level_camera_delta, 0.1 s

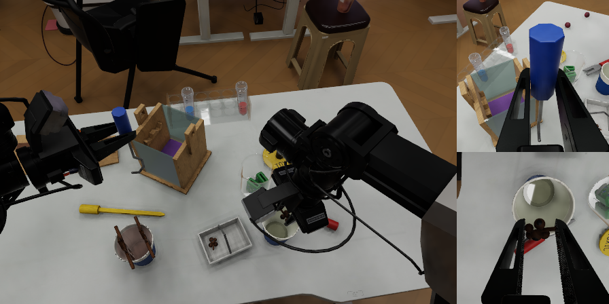R 105 540 214, -18 98 -3, -39 -4 92, 26. L -166 393 297, 77 19 61, 62 0 -79, 20. Camera 688, 0 84 55, 100 0 0

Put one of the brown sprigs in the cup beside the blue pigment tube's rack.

R502517506500502494497 L500500500500500500480
